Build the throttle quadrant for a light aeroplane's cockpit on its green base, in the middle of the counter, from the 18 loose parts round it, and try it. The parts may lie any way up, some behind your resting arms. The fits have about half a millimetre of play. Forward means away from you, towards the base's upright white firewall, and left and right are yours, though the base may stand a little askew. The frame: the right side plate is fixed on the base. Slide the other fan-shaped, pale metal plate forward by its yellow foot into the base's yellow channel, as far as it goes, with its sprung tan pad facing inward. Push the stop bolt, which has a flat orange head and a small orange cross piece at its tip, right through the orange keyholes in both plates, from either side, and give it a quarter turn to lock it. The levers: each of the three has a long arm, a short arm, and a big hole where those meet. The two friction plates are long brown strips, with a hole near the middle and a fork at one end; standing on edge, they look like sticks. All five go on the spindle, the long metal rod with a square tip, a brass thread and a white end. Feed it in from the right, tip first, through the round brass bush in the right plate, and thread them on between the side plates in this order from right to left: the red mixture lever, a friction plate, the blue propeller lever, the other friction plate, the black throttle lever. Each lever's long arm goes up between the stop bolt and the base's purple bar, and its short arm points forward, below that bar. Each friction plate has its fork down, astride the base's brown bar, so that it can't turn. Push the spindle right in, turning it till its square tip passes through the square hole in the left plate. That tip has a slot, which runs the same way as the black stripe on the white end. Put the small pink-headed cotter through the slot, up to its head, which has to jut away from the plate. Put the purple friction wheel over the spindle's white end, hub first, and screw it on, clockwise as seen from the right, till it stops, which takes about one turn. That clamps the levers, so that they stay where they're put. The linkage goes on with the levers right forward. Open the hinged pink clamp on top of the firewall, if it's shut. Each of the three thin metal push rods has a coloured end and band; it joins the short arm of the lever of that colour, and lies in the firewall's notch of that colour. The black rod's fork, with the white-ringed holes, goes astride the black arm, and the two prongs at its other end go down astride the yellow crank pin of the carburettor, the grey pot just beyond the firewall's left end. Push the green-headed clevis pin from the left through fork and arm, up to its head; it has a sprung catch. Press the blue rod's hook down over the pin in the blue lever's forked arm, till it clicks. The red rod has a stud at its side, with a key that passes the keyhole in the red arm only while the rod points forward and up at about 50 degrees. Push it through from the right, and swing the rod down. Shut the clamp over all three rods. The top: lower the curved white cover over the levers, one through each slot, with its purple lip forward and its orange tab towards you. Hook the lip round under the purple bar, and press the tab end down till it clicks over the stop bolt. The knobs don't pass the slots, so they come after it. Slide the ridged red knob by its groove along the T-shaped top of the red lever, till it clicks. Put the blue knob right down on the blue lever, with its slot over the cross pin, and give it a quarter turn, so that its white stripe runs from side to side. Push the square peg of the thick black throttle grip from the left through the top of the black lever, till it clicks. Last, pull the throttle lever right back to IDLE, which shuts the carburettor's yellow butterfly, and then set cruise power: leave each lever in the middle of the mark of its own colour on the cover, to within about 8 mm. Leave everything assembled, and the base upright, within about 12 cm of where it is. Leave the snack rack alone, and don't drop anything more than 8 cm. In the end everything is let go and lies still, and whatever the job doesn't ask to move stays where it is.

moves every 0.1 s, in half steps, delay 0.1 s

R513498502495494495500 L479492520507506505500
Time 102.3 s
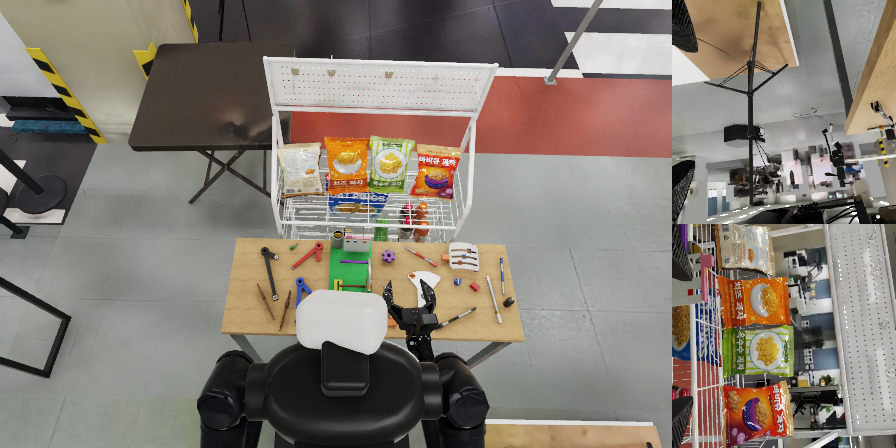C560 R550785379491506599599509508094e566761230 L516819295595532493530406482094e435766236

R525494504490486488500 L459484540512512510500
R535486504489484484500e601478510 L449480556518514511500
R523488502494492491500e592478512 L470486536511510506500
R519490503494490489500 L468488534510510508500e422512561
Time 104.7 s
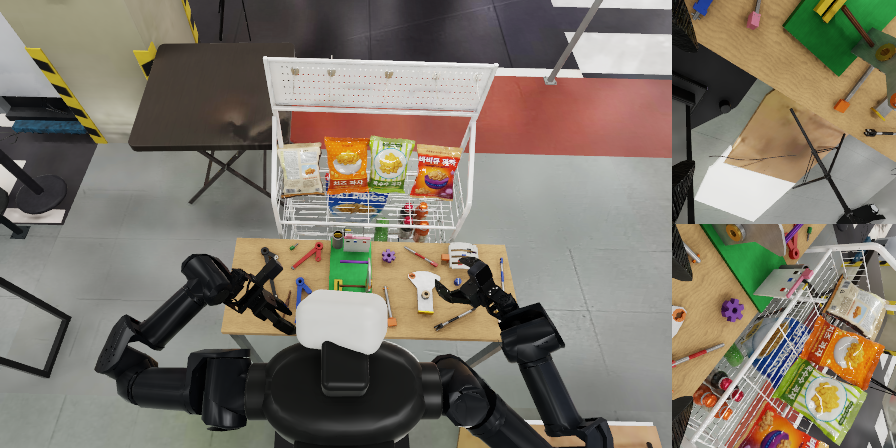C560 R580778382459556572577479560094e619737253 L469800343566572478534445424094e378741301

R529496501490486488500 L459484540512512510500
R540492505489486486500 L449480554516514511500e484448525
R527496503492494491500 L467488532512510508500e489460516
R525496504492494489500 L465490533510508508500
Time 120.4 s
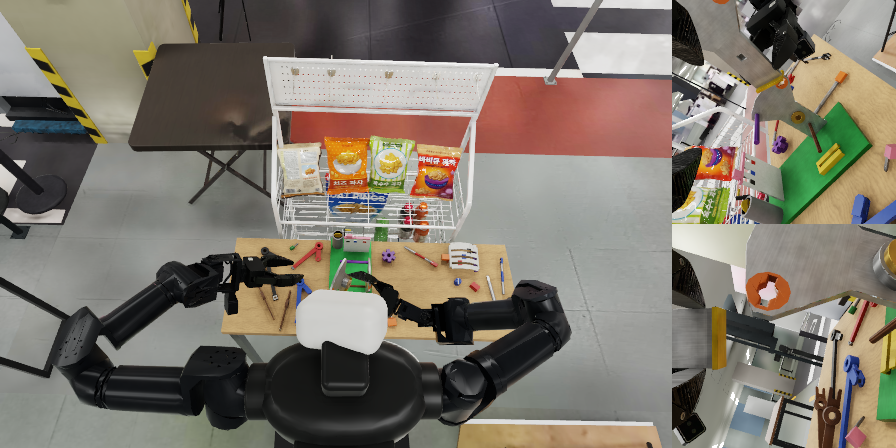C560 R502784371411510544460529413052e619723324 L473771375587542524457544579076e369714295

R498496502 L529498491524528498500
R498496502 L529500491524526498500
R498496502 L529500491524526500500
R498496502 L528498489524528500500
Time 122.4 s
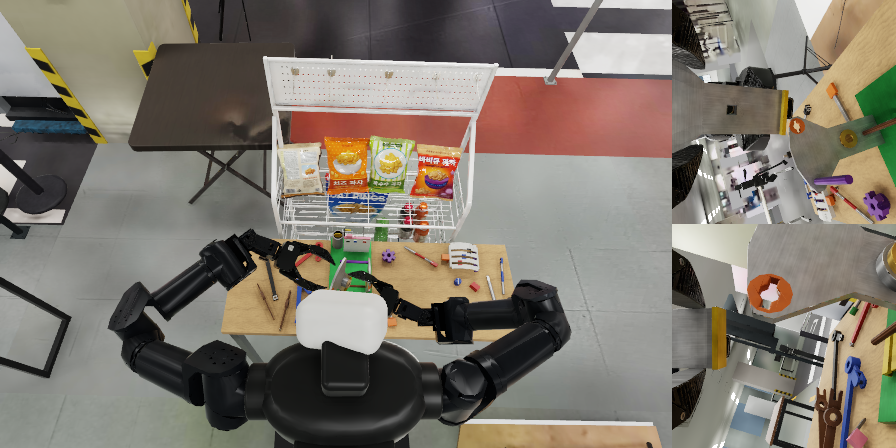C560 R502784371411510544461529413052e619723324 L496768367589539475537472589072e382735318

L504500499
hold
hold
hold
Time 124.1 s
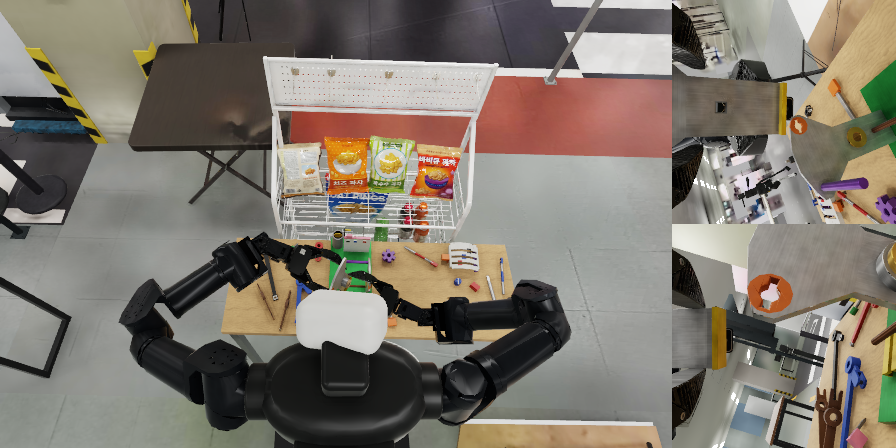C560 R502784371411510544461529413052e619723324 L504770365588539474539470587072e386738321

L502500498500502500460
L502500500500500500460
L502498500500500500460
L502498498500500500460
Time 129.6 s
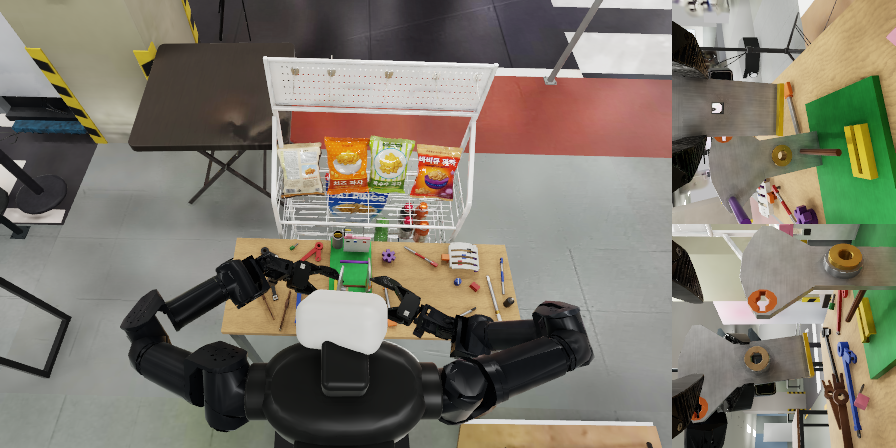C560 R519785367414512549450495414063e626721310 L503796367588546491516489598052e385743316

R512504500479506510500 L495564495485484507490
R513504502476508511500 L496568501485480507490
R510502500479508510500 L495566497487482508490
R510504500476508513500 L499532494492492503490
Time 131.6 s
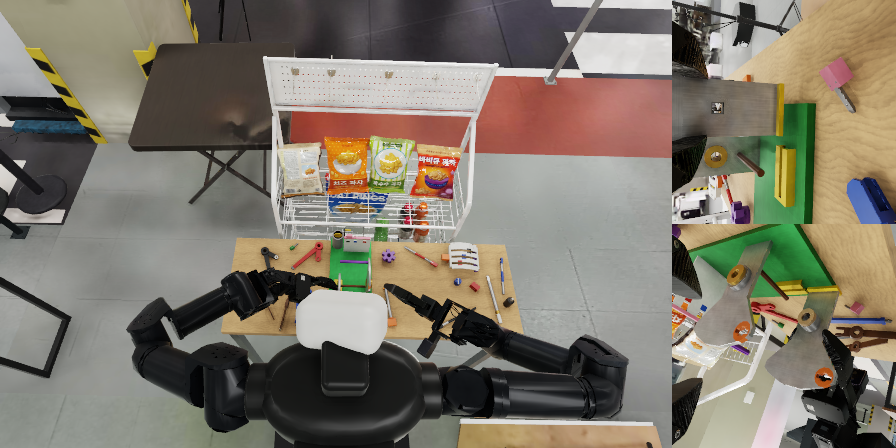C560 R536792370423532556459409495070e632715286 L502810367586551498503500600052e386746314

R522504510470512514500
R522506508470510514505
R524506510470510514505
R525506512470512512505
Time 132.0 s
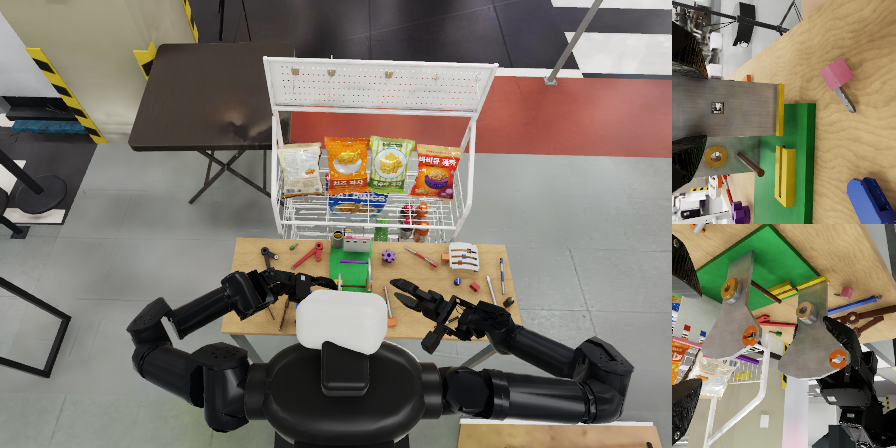C560 R540793371424537553472407524073e632715284 L502810367586551498503500600052e386746314

R524508510468512512500
R524506508468510514500
R524506510470510514500
R524506510470510514500
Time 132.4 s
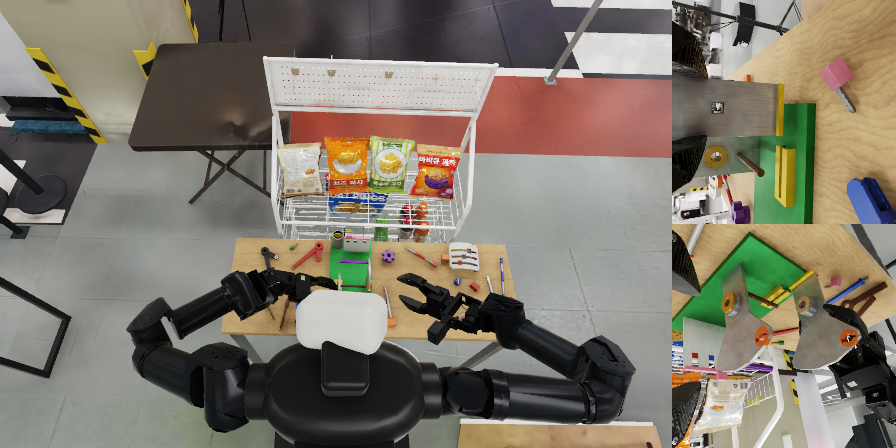C560 R544794372424541550483413546075e632714285 L502810367586551498503500600052e386746314

R522508508470510514500
R524508510470512512505
R524510508468510512505
R521508506468510514500
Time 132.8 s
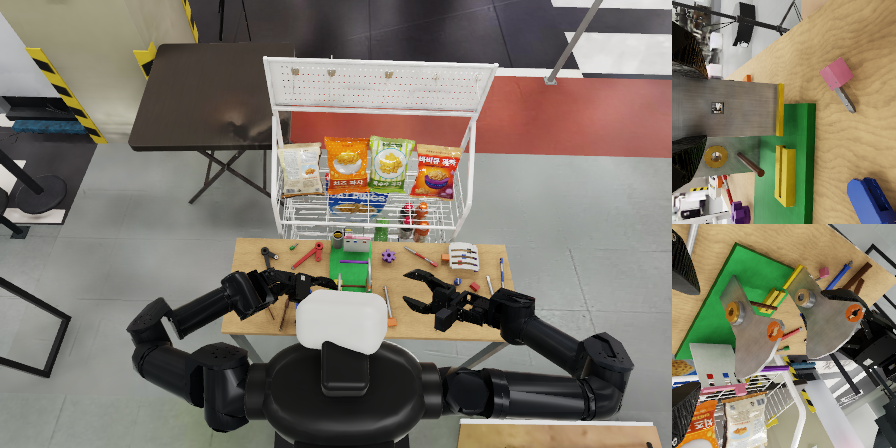C560 R548796373423544546497425567077e632714287 L502810367586551498503500600052e386746314

R523510506468512514500
R523512504468510514500
R523512504468510512500
R523512504468510512500
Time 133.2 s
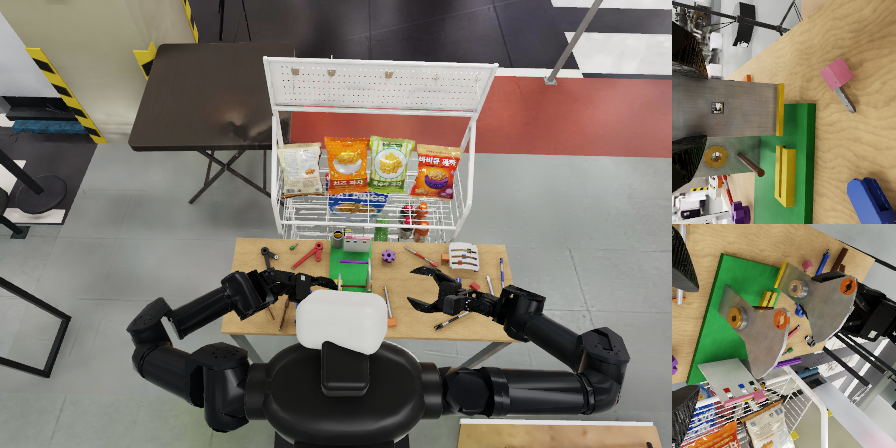C560 R552796374421546541511444582080e632714290 L502810367586551498503500600052e386746314

R521512502468510514500
R523514504468512514500
R523514504466512512500
R521512502470508512500
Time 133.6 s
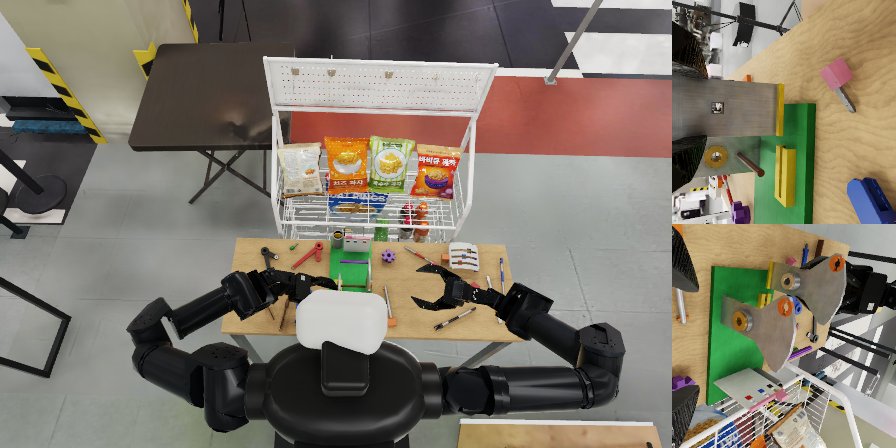C560 R557798375419547536525471593080e632714293 L502810367586551498503500600052e386746314

R517510503476508511500
R514510501479506508500
R514510499479506508500
R514508501479508508500
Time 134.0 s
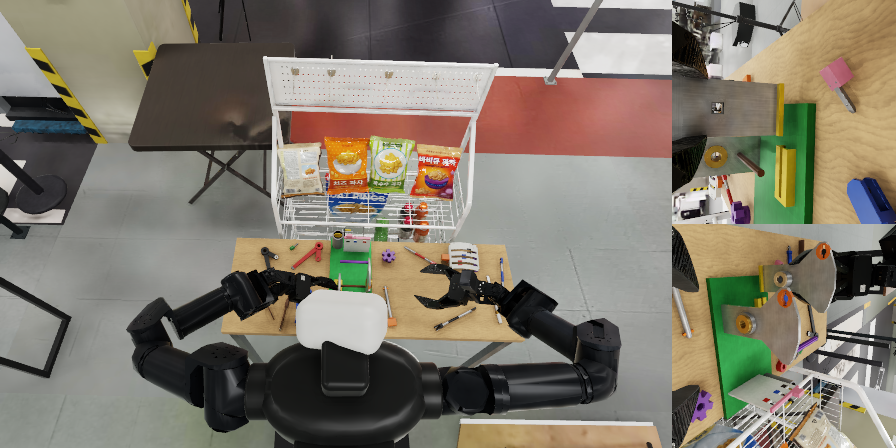C560 R559799375417546533530487594080e631714295 L502810367586551498503500600052e386746314

R514510501477508508500
R508508501487504505500
R504506499
R502504498
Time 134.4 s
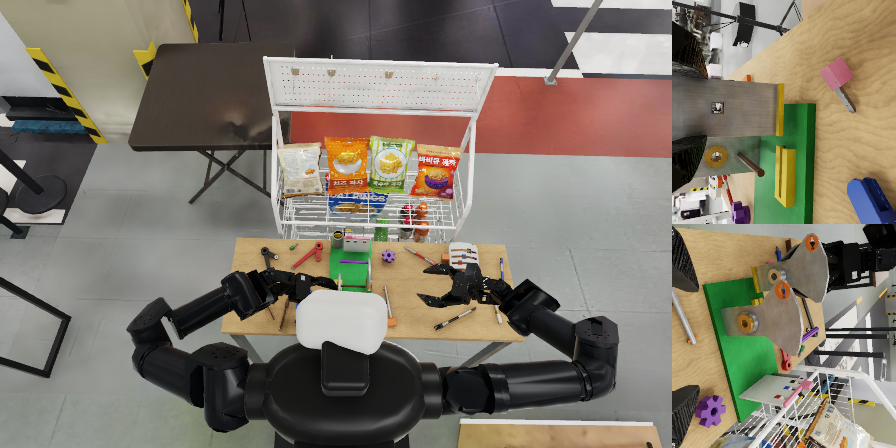C560 R561799376417545531535499594080e631713296 L502810367586551498503500600052e386746314

hold
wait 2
L500506500
L498512502499500496490
L496512501
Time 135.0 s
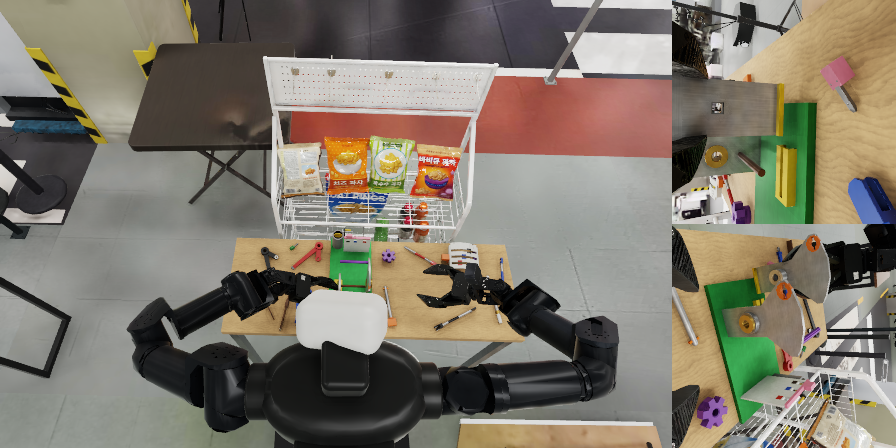C560 R561800376417546531535499594080e631713296 L502810367587550498503500600052e387746314

L494516501500500498490
L496512503
L497514507
L500510510
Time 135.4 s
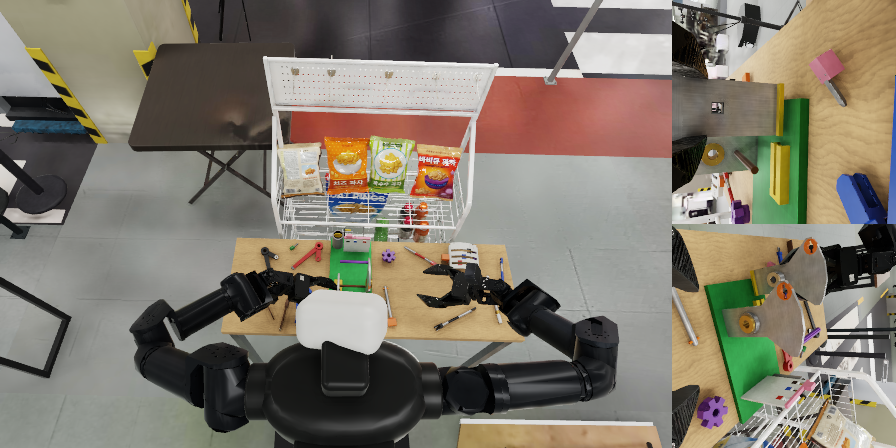C560 R561800376417546531534499594080e631713296 L501812368588548498503500600052e387748314

L499506508
L497504505
hold
hold
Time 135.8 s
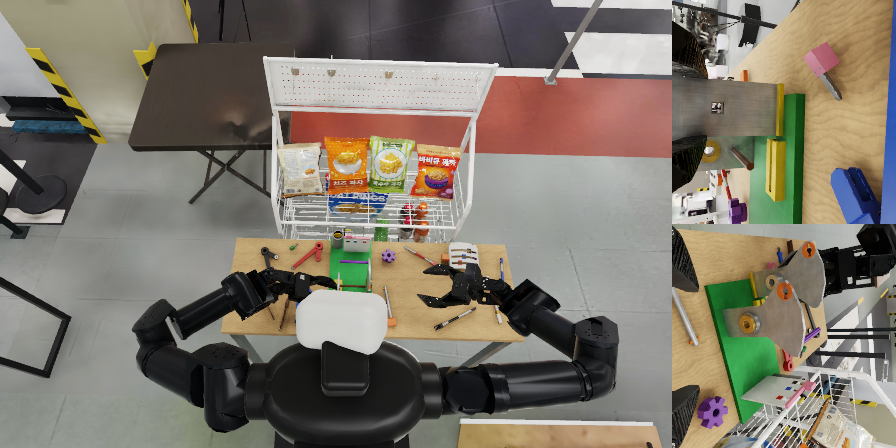C560 R561800376417546531534499594080e631713296 L501813369588548497503500600052e388748314

hold
hold
L498504500
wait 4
L502500500
L504500499
hold
hold
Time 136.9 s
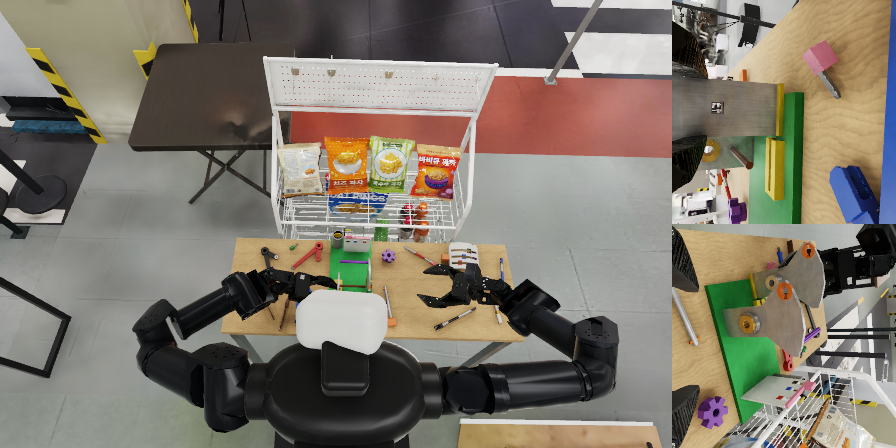C560 R561800376417546531535499594080e631713296 L502814369588548497503500600052e388748315

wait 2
L501500506
L500500512
L498500513
L497500517
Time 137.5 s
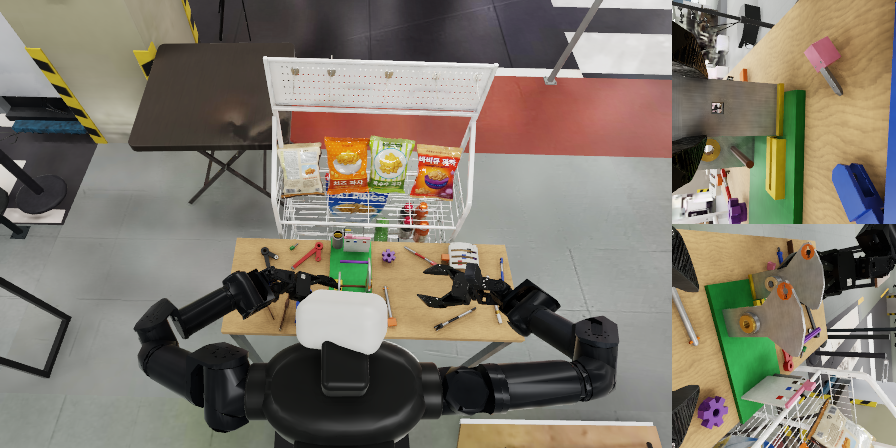C560 R561800376417546531534499594080e631713296 L502814370588548497504500600052e389749315

L497500519
L497500519
L500500500500500500490
L500500500
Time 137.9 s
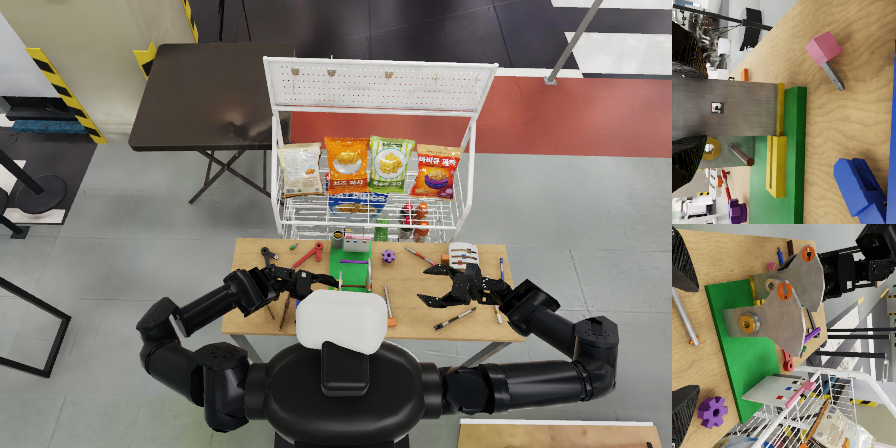C560 R561800376417546531534499594080e631713296 L503813370588548495505501600052e390749316

hold
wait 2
L500500498
L499500496
L495500495502498498490
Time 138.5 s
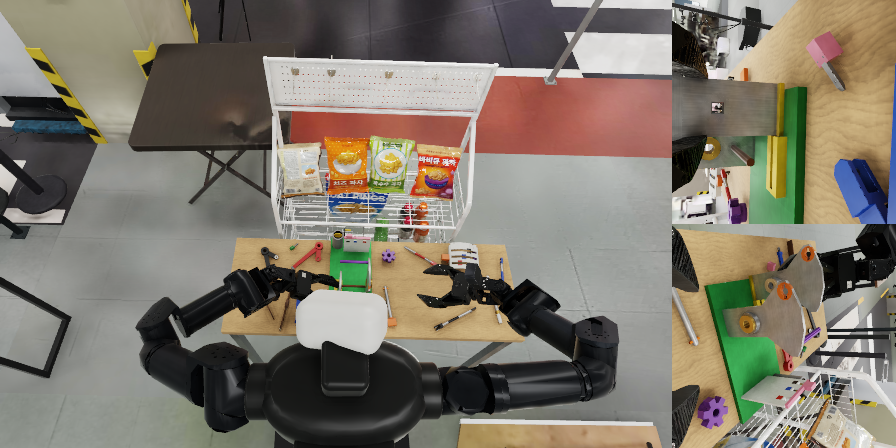C560 R561800376417546531534499594080e631713296 L503813370588548496504501600052e390749316

L489500496503498493490
L491500498
L496502501
hold
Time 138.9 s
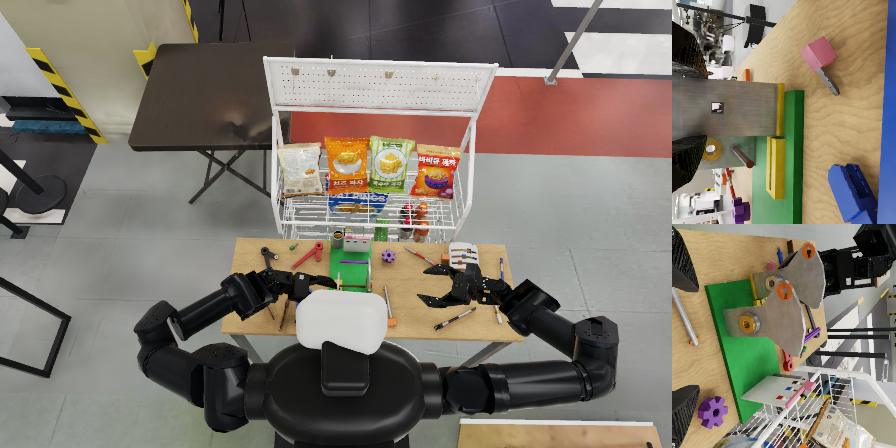C560 R561800376417546531534499594080e631713296 L502813370589545497503499600052e389749314

hold
L499500506
L498500513
L498500513
L499500514
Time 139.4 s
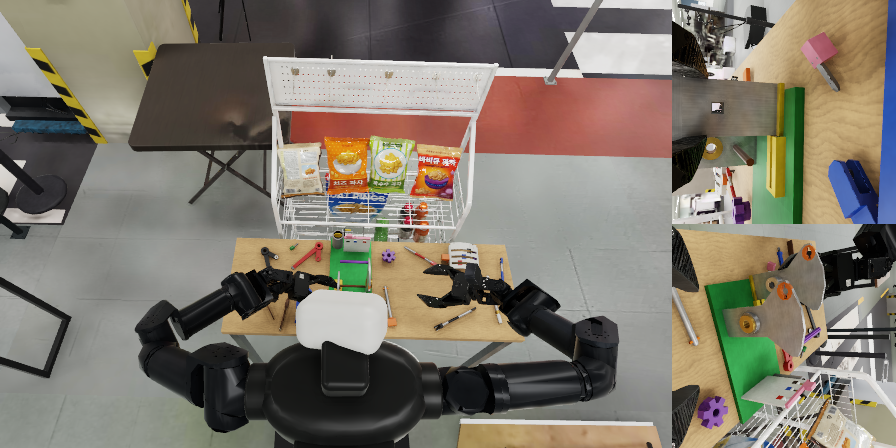C560 R561800376417546531534499594080e631713296 L502813370589545497504499600052e389749315

L500500500
L500500500500500500490
hold
hold
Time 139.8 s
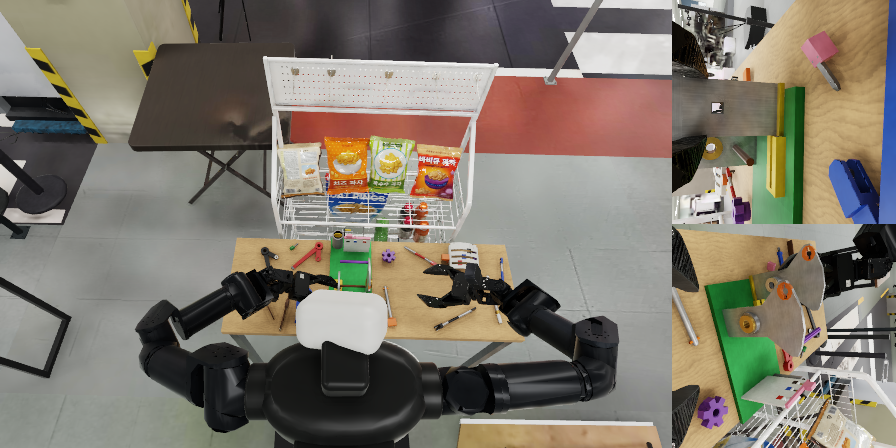C560 R561800376417546531534499594080e631713296 L502813370589545496504500600052e389750315

hold
hold
L497500505
L495500505
L495500505
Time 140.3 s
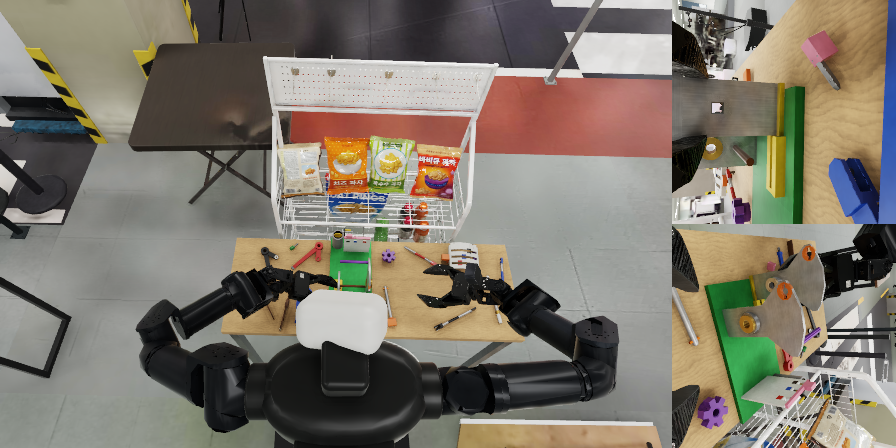C560 R561800376417546531534499594080e631713296 L502813370589545496505500600052e390750315

L497500505
L497500505
L499500504
L499500504
L499500504
L499500504
L499500504
L499500504
L499500504
L499500504
L499500504
L498500511
L499500514
L499500518
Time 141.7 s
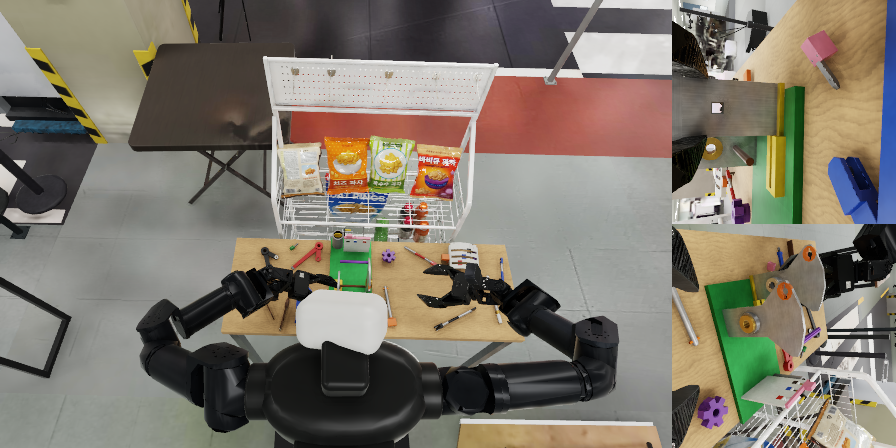C560 R561800376417546531534499594080e631713296 L502813370589545495506501600052e390750315

L500500500500500500490
L500500500
hold
hold
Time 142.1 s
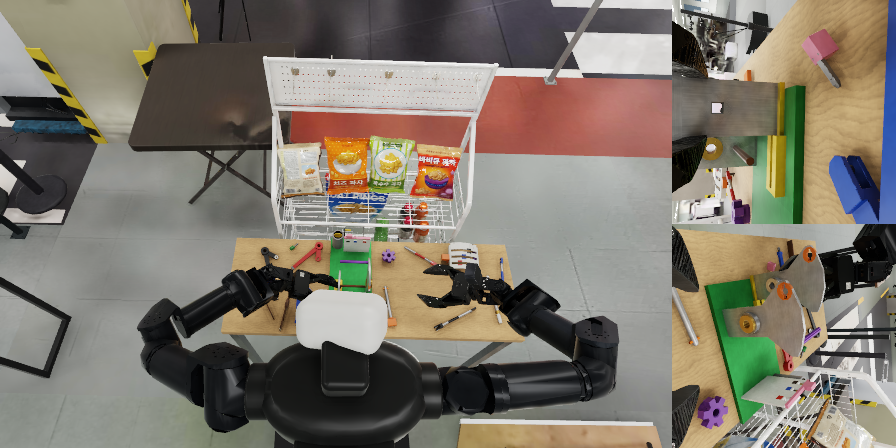C560 R561800376417546531534499594080e631713296 L502813371589545494506501600052e390750316

hold
L498500502
L497500505
L497500505
L499500504
hold
hold
L501500504
hold
L503500504
L503500504
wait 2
L501500504
L499500504
hold
L498500502
L496500503
L497500505
L500500502
hold
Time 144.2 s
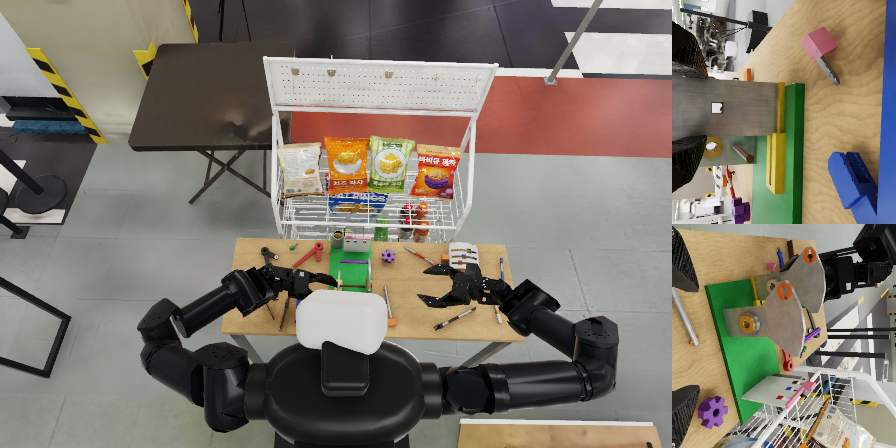C560 R561800376417546531534499594080e631713296 L502813371589545495506501600052e390750316

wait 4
L501500506
L502500510
L502500510
L502500510
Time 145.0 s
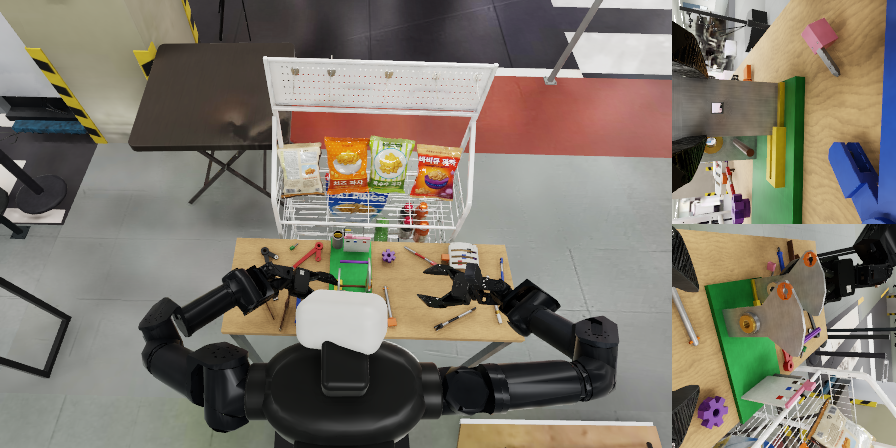C560 R561800376417546531534499594080e631713296 L502813373589545495505500600052e391750317

L500500512
L500500500
L500500500500500500490
hold
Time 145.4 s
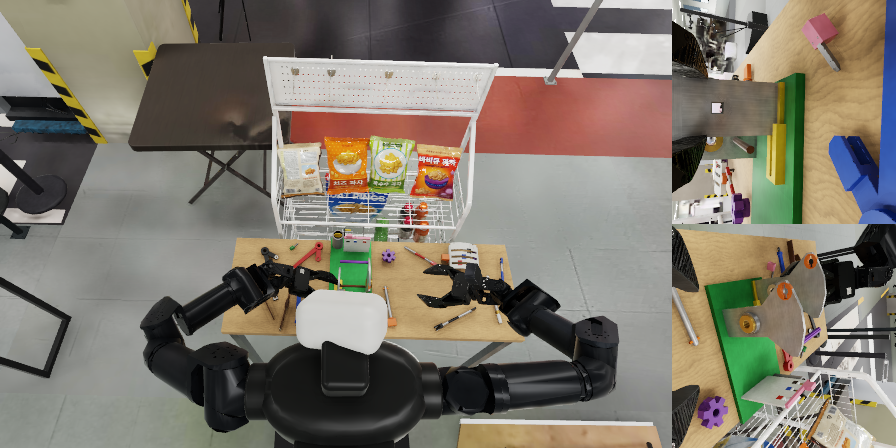C560 R561800376417546531534499594080e631713296 L502813373589545494506501600052e391750317

hold
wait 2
L502500502
L505500503
L503500504
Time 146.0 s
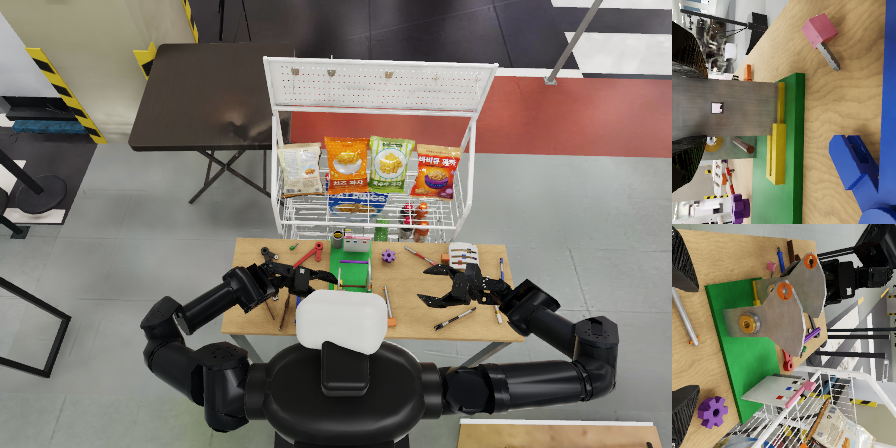C560 R561800376417546531534499594080e631713296 L502813373589545493507501600052e392750317

L503500504
hold
L501500504
L499500504
L499500504
L499500504
L497500505
L499500504
hold
hold
L501500504
L503500504
L503500504
L505500503
L505500503
L503500504
L501500504
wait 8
L501500508
L501500514
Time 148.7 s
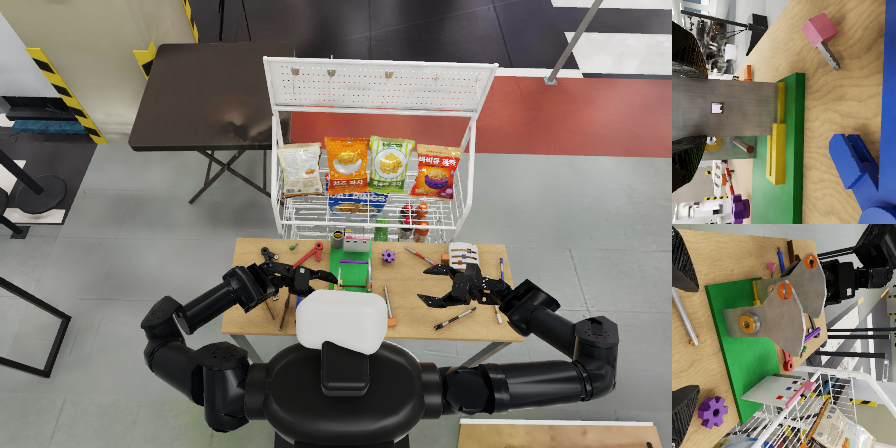C560 R561800376417546531534499594080e631713296 L502813373589545493507501600052e392750318

L501500518
L500500500500500500490
hold
hold
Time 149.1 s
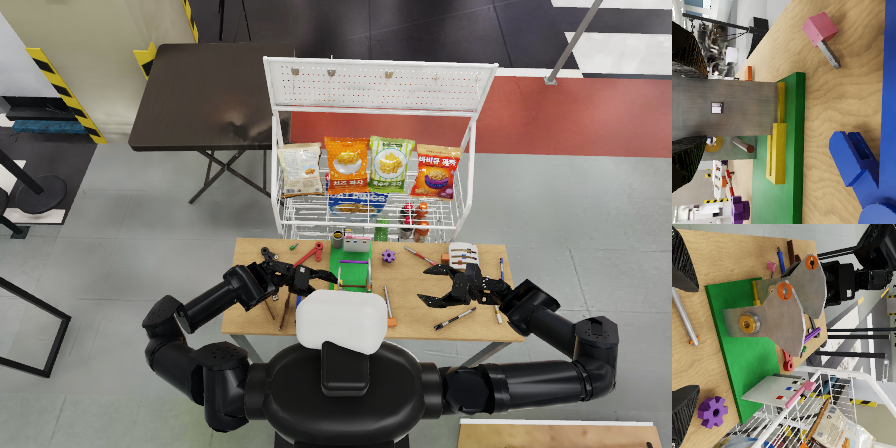C560 R561800376417546531534499594080e631713296 L502813374589545492508502600052e392750318

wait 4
L496500503
L495500505
L496500503
L496500503
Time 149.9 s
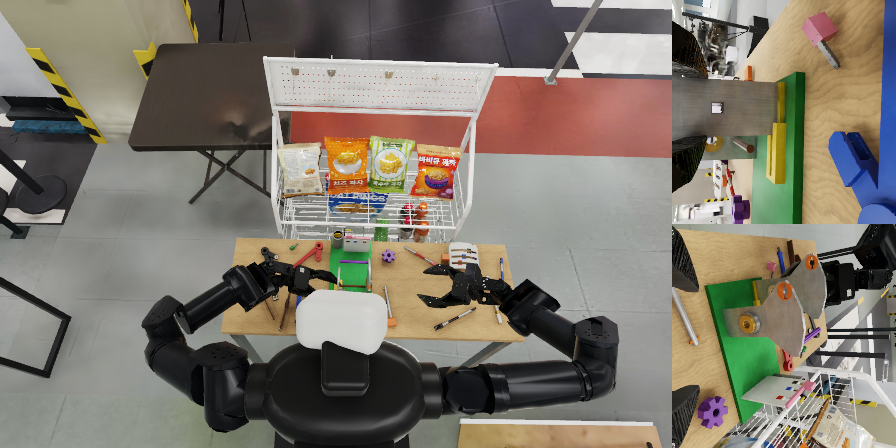C560 R561800376417546531534499594080e631713296 L502813374589544492508502600052e392750318

L498500502
L500500502
L502500502
L502500502
L504500501
L504500501
hold
L502500502
L500500500
hold
L498500500
L496500501
L496500501
L496500501
L498500500
L500500500
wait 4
L501500506
L500500512
L500500500
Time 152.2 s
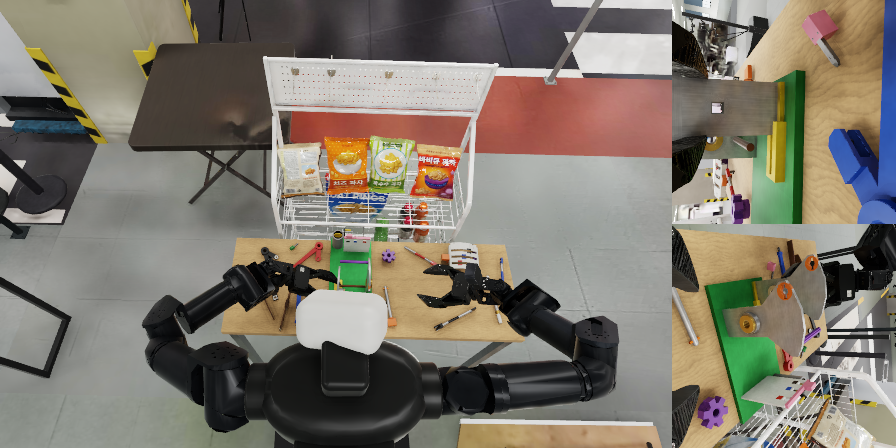C560 R561800376417546531534499594080e631713296 L502813374589545492508502600052e392750318

L500500500500500500490
hold
hold
hold
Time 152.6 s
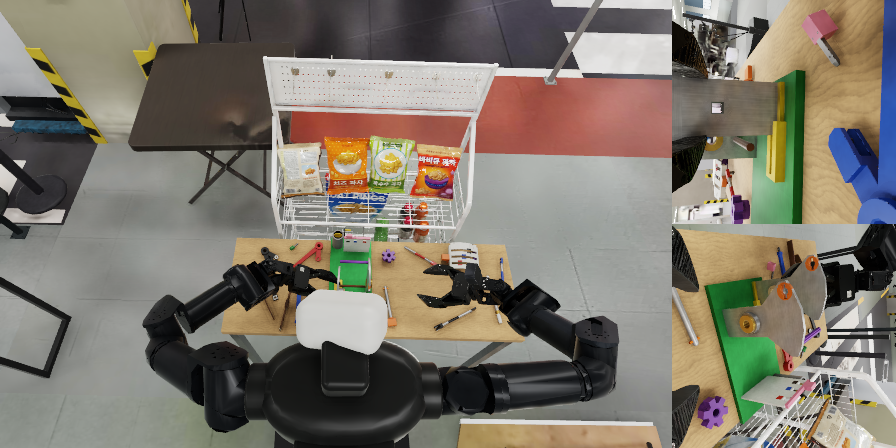C560 R561800376417546531534499594080e631713296 L501813374589545491508502600052e393750319

hold
L496500503
L495500505
L495500505
L497500505
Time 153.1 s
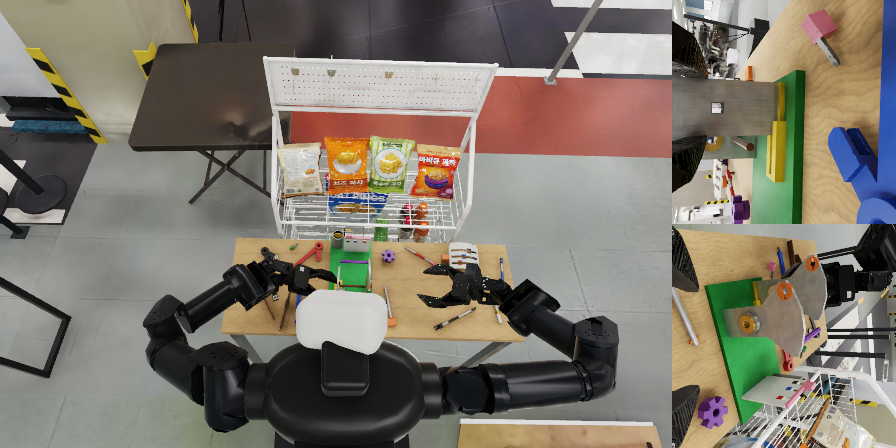C560 R561800376417546531534499594080e631713296 L501813374589544491509503600052e393751319

L499500504
L501500504
L503500504
L503500504
L505500503
L505500503
L503500504
L503500504
L501500504
L499500504
L497500505
L496500503
L494500503
L494500503
L499500504
L501500504
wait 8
L501500504500500500514
L501500504500500500510
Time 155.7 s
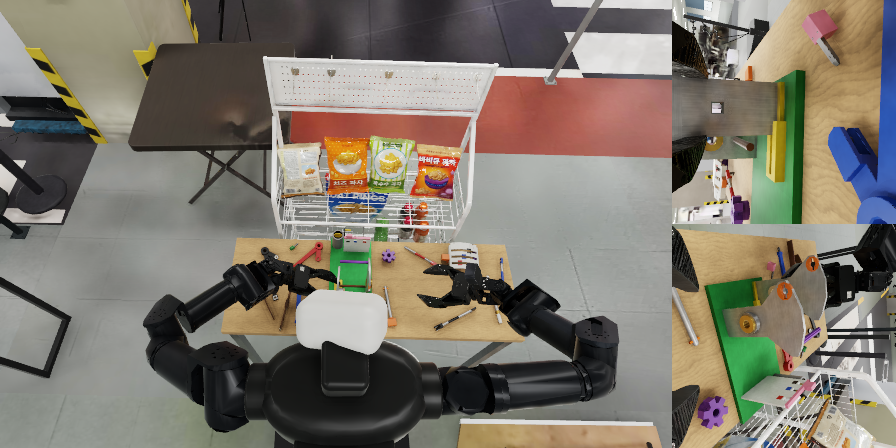C560 R561800376417546531534499594080e631713296 L501813374589544491509503600053e393751319

L499500504500498500508
hold
hold
hold
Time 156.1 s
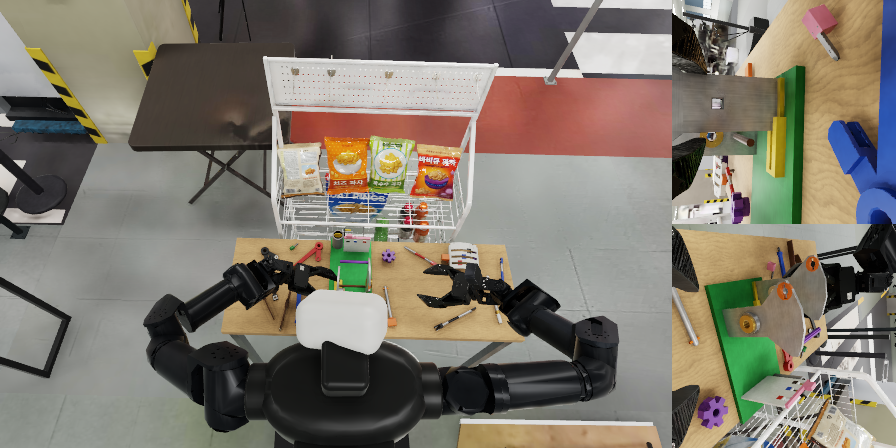C560 R561800376417546531534499594080e631713296 L501813375589544492508502600061e393750319

hold
L477494498
L453488500
L443474500500498502500
L448464495501496504500
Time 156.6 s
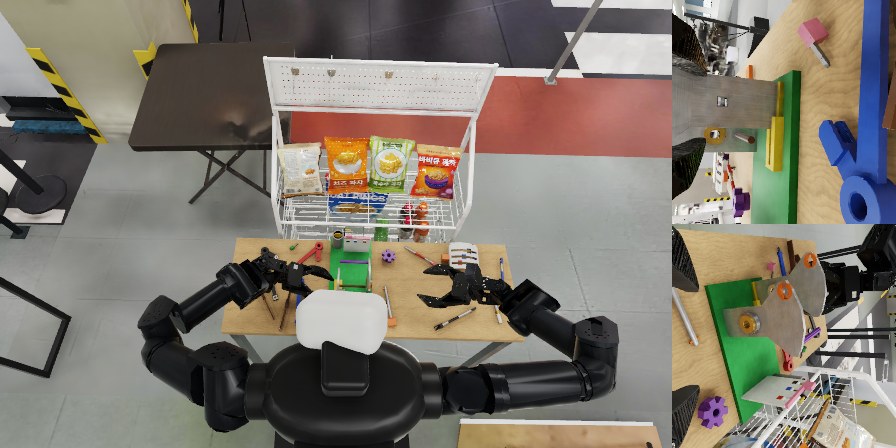C560 R561800376417546531534499594080e631713296 L495811376589545492507503600061e389747317

L457442486499492508500
L464424480500486512500
L485438476501488518485
L503464473498492525485
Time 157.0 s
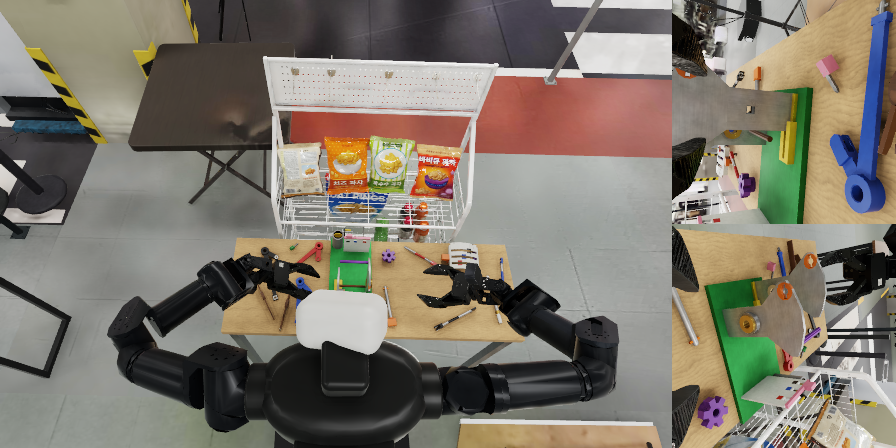C560 R561800376417546531534499594080e631713296 L485800374585552500498503600060e380737311

L520494468500494524470
L529518470504492524476
L531542460510488519473
L533550457519486513483
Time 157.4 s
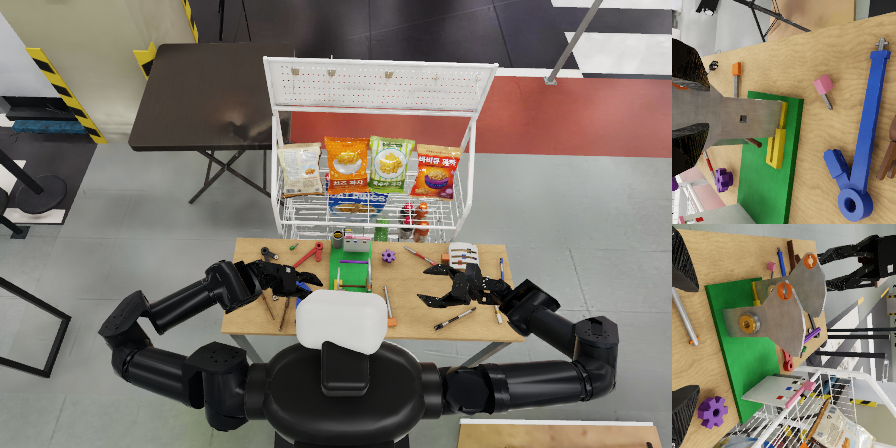C560 R561800376417546531534499594080e631713296 L488801369574567509488499599031e378734311

L519540462510492508490
L521540460510492508487
L522550467518484511489
L524544455509492506493
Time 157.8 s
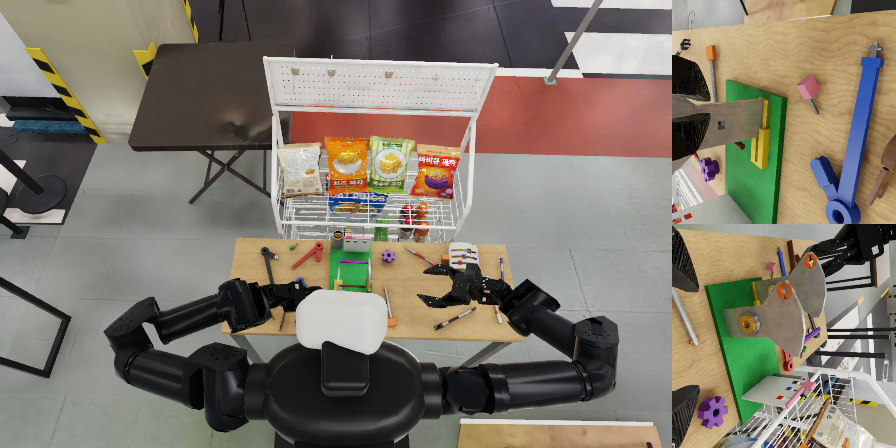C560 R561800376417546531534499594080e631713296 L492810365566570526478485596013e380738310

L523542469509492506490
L520548486516488511492
L524542473512494508500
L518534487509496506500
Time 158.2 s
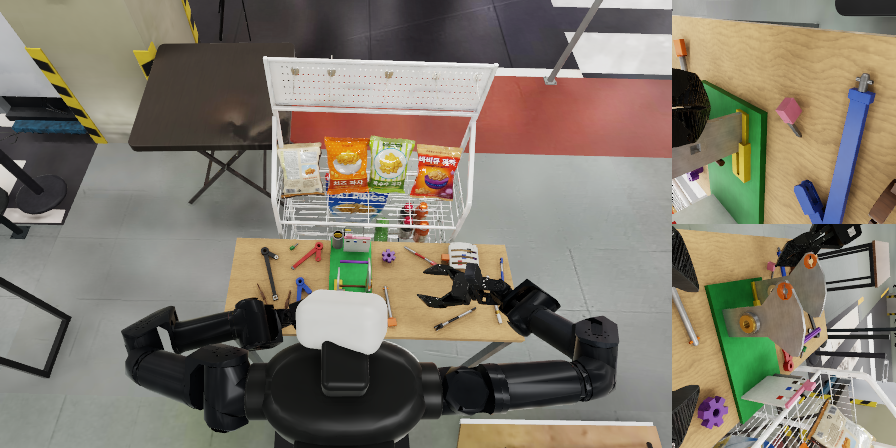C560 R561800376417546531534499594080e631713296 L496819361558571539471473592000e384746309

L514532499509496506500
L513528502507498507500
L510524500505498505500
L508516499505498503500
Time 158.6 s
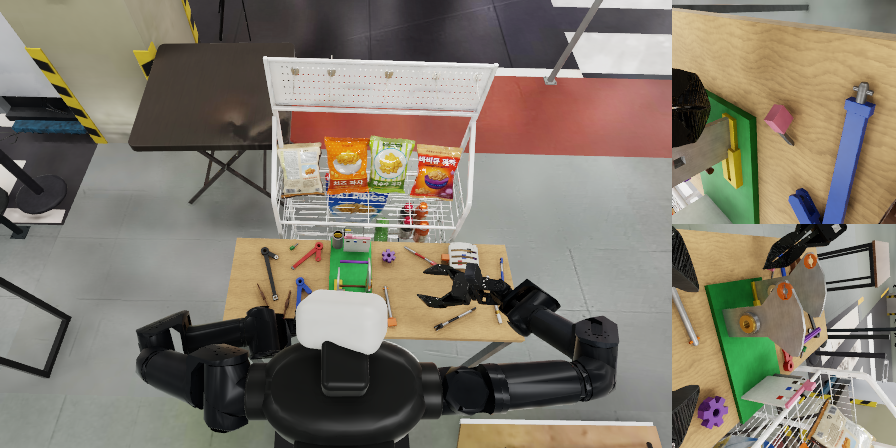C560 R561800376417546531534499594080e631713296 L498825362553571547470464588000e388752310

L504510499
L505506505
L504502511
L505500513
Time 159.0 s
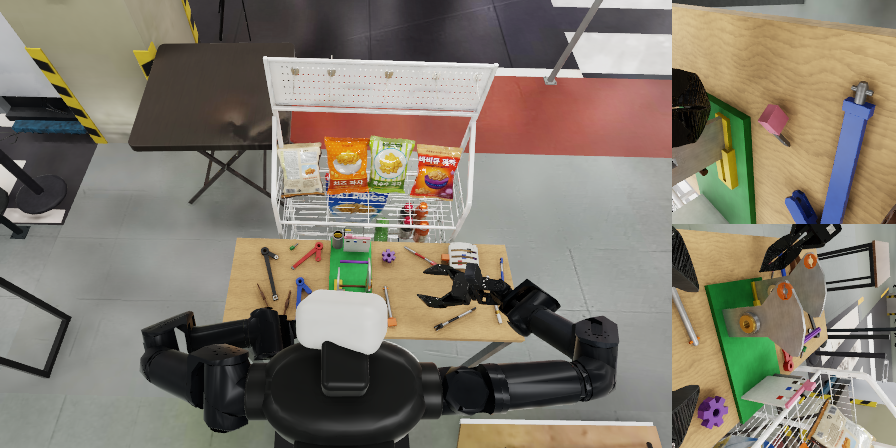C560 R561800376417546531534499594080e631713296 L498827364552571548470463588000e390753310

L505500513
L505500505
L504498501
L506498497
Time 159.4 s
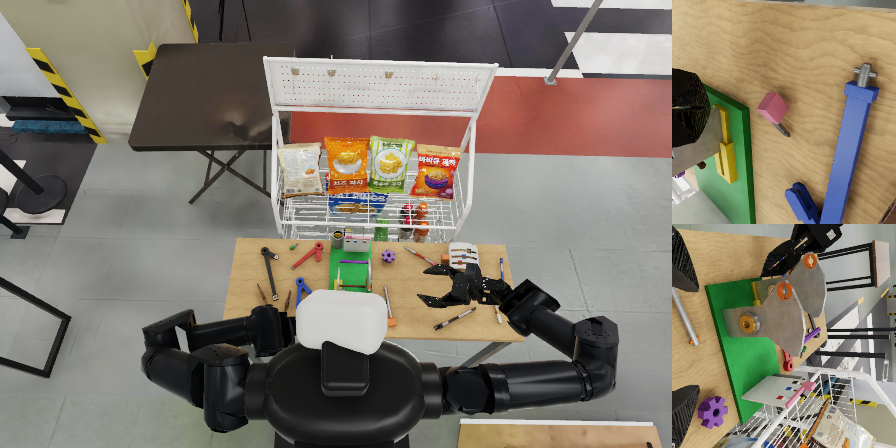C560 R561800376417546531534499594080e631713296 L498827365552571548470463588000e390753311

L506498497
L504498497
L504498497
L504500499
L504500497
L504500497
L504498497
L504498497
L504498497
L504500497
L504500497
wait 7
L501500506
L500500512
L500500512
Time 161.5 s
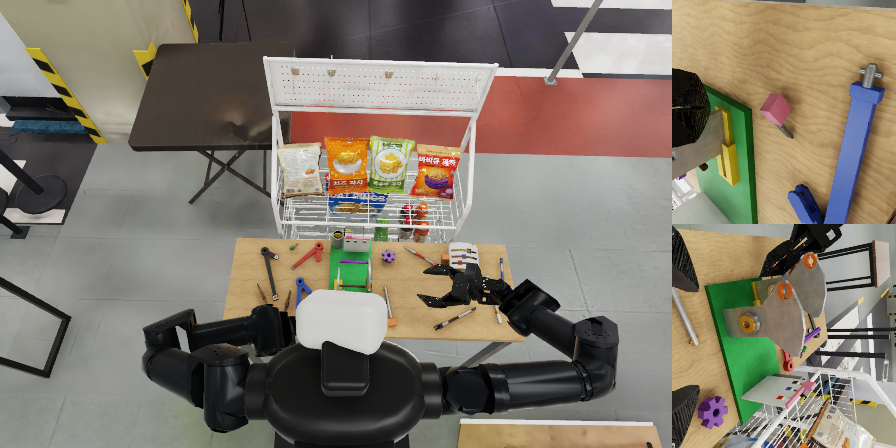C560 R561800376417546531534499594080e631713296 L499827366553571547470464588000e391753312

L499498514
L499498516502500500500
L499498516
L499498514
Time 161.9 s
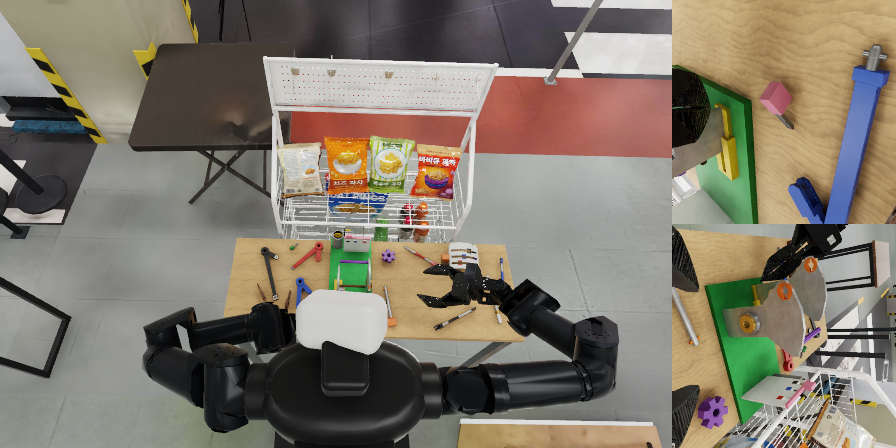C560 R561800376417546531534499594080e631713296 L499827368553571547470463588000e391753312

L501498516
L499498516
L499498516
L499500516
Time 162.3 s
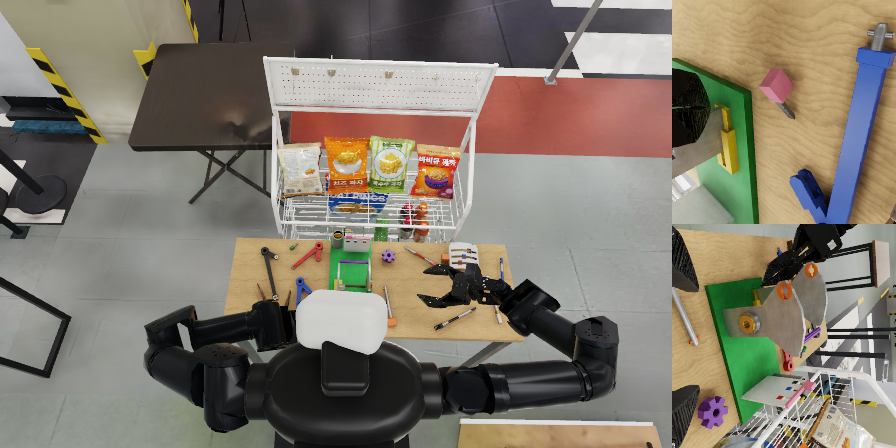C560 R561800376417546531534499594080e631713296 L499827370553571547470463588000e392753313

L499498514
L499498514
L499498516
L499498516
